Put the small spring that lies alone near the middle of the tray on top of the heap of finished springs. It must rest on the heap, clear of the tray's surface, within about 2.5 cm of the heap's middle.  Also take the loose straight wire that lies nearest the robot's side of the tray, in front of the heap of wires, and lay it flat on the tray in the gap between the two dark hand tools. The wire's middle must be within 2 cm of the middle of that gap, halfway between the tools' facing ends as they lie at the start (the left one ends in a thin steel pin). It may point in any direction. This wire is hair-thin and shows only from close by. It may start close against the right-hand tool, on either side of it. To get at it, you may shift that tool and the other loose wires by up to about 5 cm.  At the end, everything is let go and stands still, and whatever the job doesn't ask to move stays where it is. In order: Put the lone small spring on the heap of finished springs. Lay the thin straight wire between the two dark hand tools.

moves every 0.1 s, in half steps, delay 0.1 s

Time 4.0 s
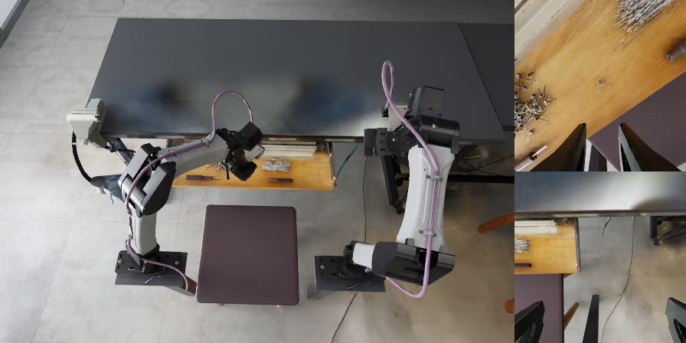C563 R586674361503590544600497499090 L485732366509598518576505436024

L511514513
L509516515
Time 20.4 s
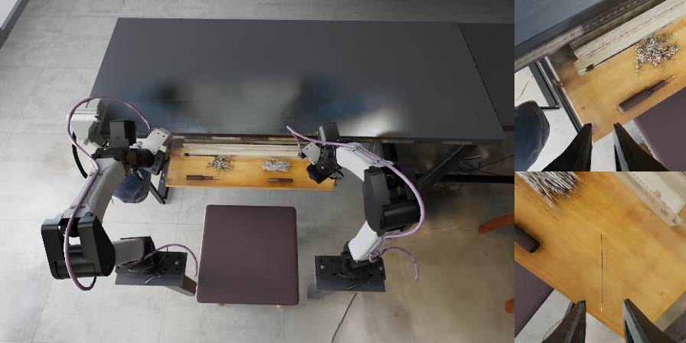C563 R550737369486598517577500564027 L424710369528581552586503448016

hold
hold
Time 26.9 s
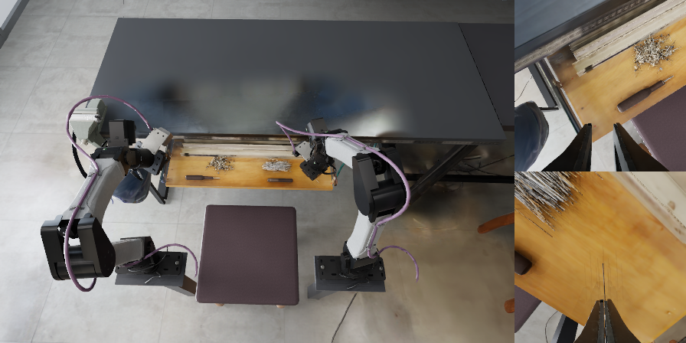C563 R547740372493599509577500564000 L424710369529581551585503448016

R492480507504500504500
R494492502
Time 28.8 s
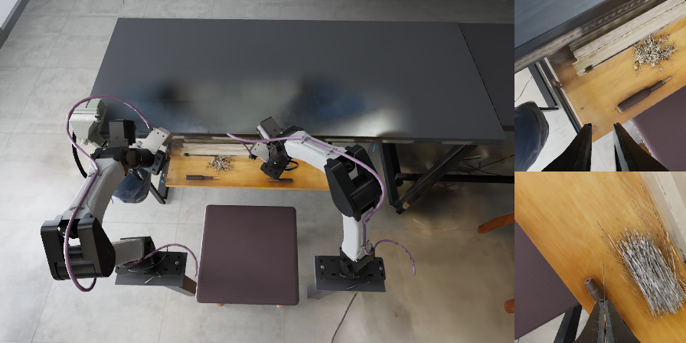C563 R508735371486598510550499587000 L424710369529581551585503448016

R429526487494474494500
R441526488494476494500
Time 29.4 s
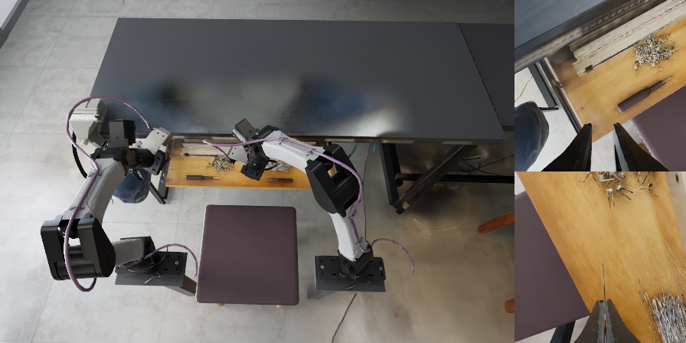C563 R492735370484598507536499593000 L424710369529581551585503448016

R485540493496494494500
R492542495496496494500
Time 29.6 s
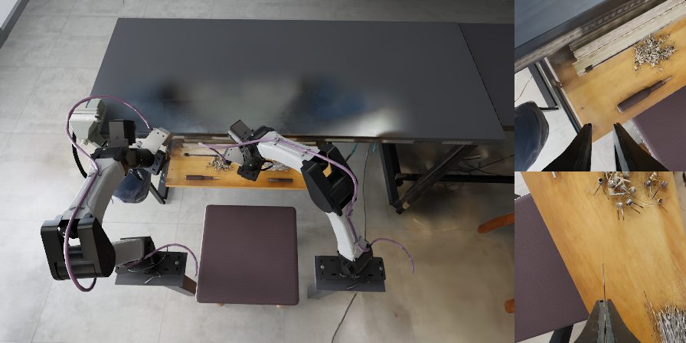C563 R490737369485599507534499594000 L424710369529581551585503448016

R492542499496498494500
R490544501
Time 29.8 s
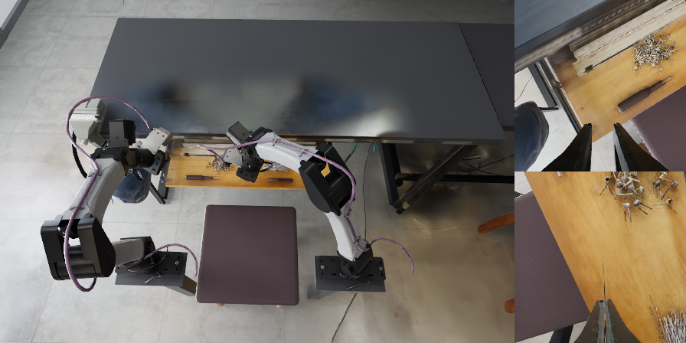C563 R490738368485599506534499594000 L424710369529581551585503448016

R492540503
R494538502
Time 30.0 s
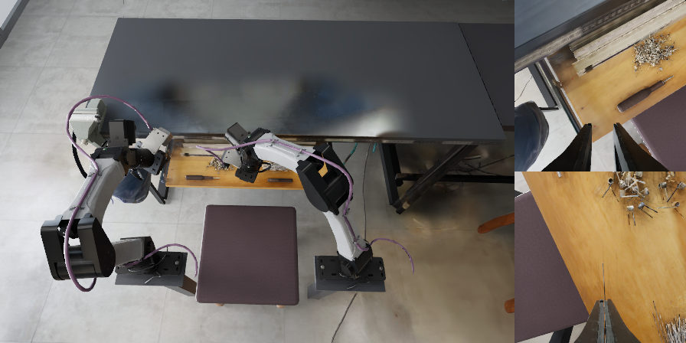C563 R489740368486599505533500594000 L424710369529581551585503448016

R494538504
R492540505
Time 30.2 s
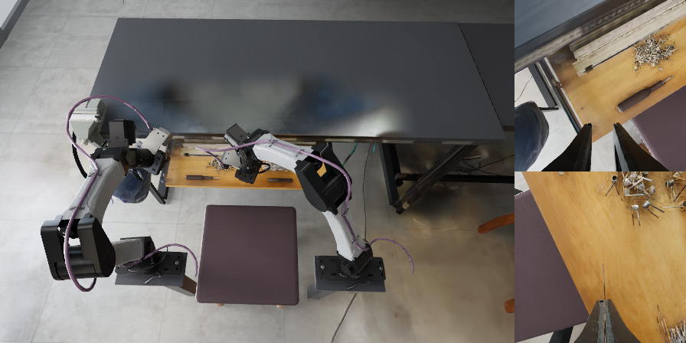C563 R489740368486599505533500594000 L424710369529581551585503448016

R490542503
R492540503
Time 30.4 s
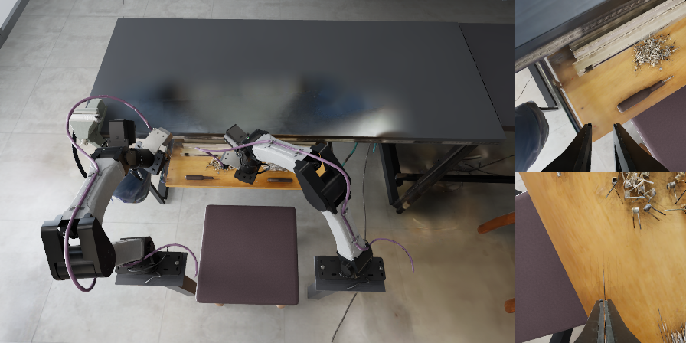C563 R488742368486599505533500594000 L424710369529581551585503448016

R496536502
R498530504
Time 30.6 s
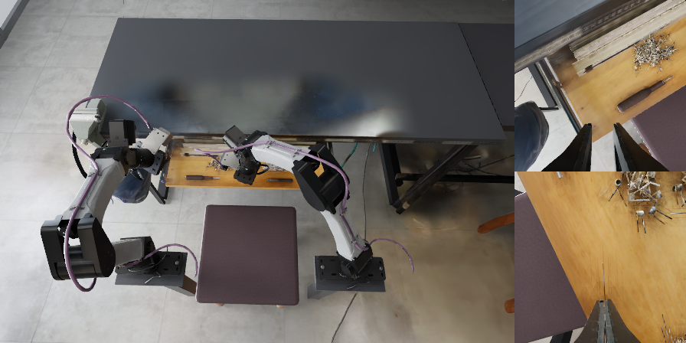C563 R488742368486599505533500594000 L424710369529581551585503448016

R500528504
R502528504
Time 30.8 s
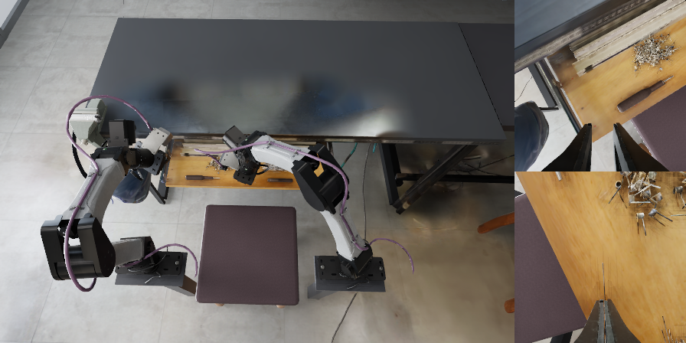C563 R488742368486599505533500594000 L424710369529581551585503448016

R502528504
R502524502
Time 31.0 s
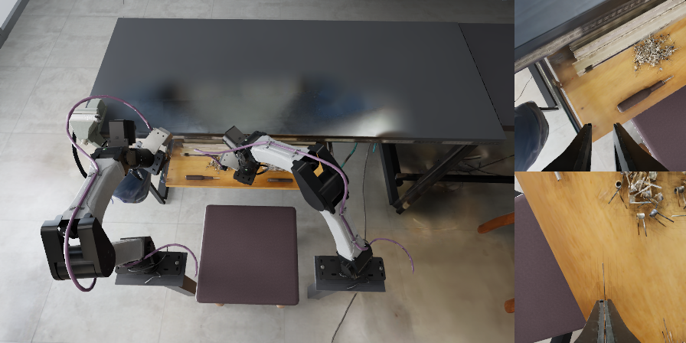C563 R488744368486599505533500594000 L424710369529581551585503448016

R502514502
R500504504
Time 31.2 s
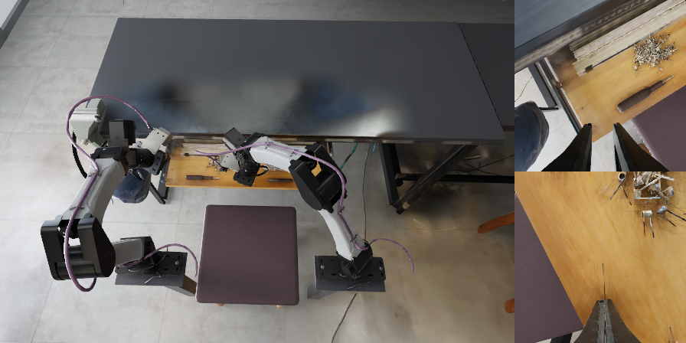C563 R488746368487599504533501594000 L424710369529581551585503448016

hold
hold
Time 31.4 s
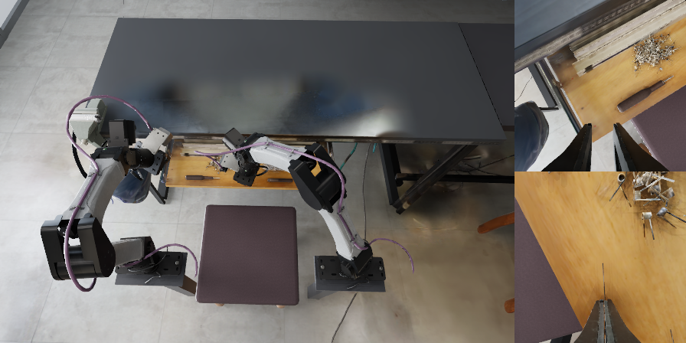C563 R487746368487599504533500594000 L424710369529581551585503448016

hold
R502500502500500500526
R502498502500500500526
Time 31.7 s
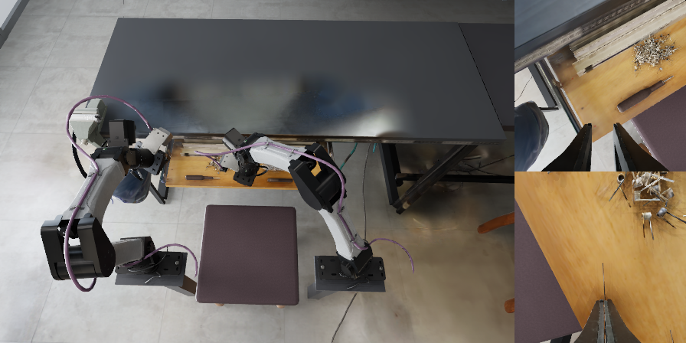C563 R488746368487599504533500594009 L424710369529581551585503448016

R502484500500500500516
R502470500
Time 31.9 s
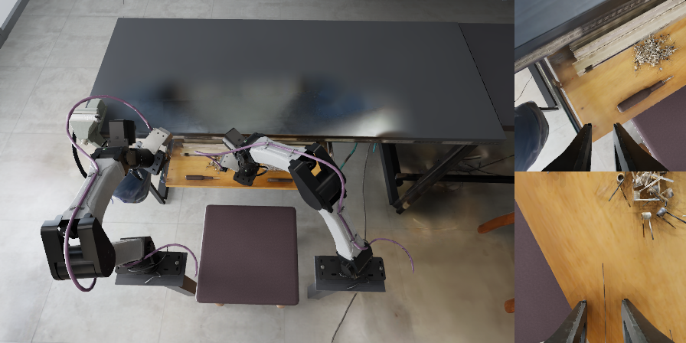C563 R487746368487599505533500594025 L424710369529581551585503448016

R504460498
R508452495
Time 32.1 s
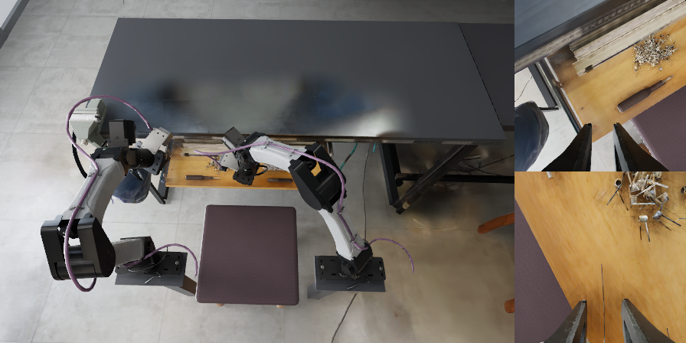C563 R487744369487599505533500594025 L424710369529581551585503448016

R515432491
R523410486
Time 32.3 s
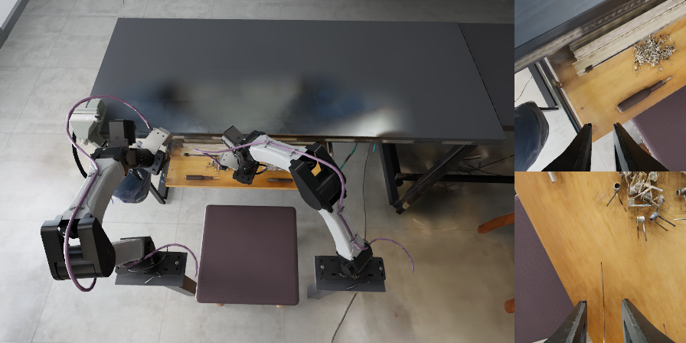C563 R488743368488599503533501594025 L424710369529581551585503448016

R529384484
R533366482
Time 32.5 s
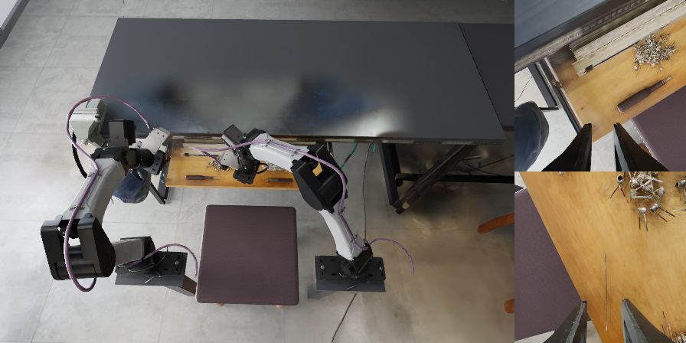C563 R489738367488599503533501594025 L424710369529581551585503448016

R527394486
R523432488
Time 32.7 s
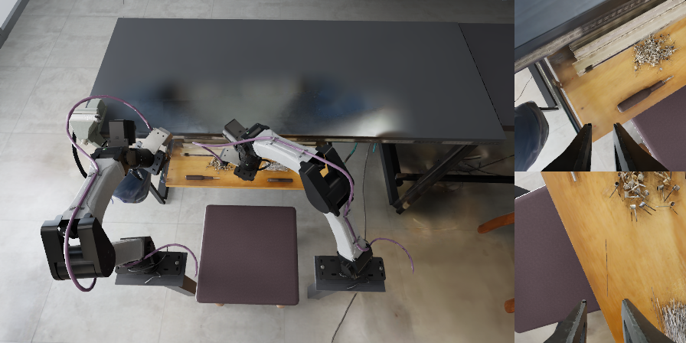C563 R490729367486599505534500594025 L424710369529581551585503448016

R519468489
R515482489
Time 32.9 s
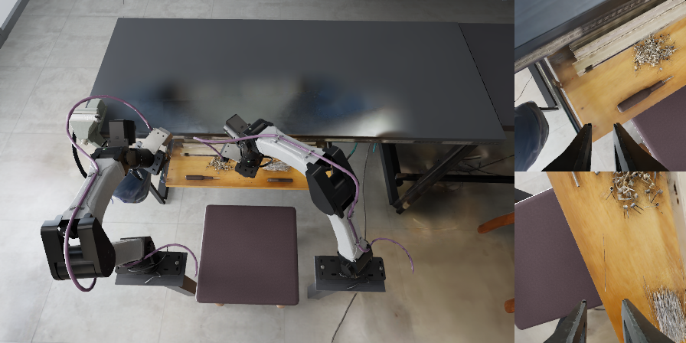C563 R491727366487599505534500594025 L424710369529581551585503448016

R512480493
R512480493
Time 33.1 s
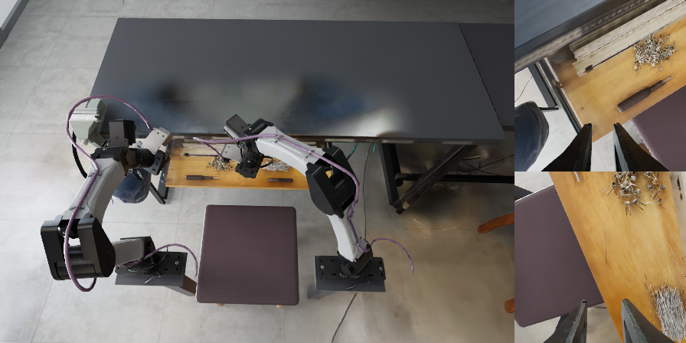C563 R491727366487599504534501594025 L424710369529581551585503448016

R508480495
R506482498
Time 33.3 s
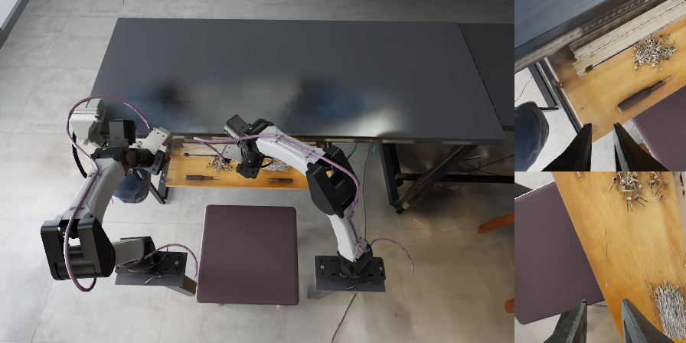C563 R492726366488599504533501594025 L424710369529581551585503448016

R502488498
R502498498
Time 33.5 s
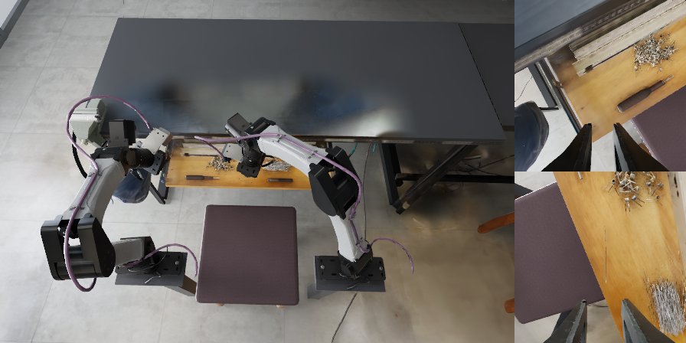C563 R492724366487599505533500594025 L424710369529581551585503448016

R502504498
R502506498
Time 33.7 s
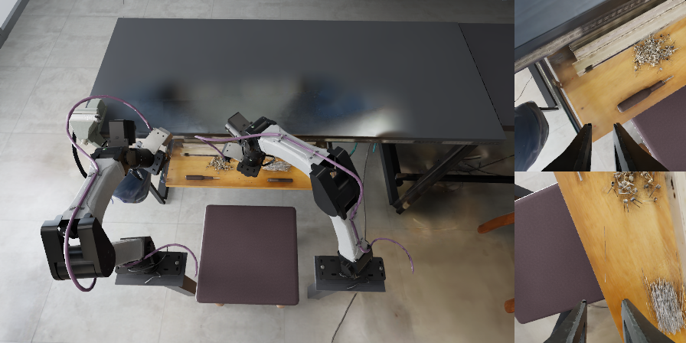C563 R492724366487599505533500594025 L424710369529581551585503448016

R502506498
R500506498
R500504498
hold
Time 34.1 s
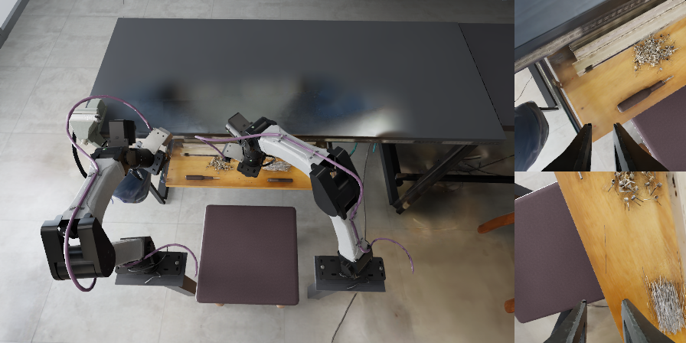C563 R492724366487599505533500594025 L424710369529581551585503448016

hold
hold
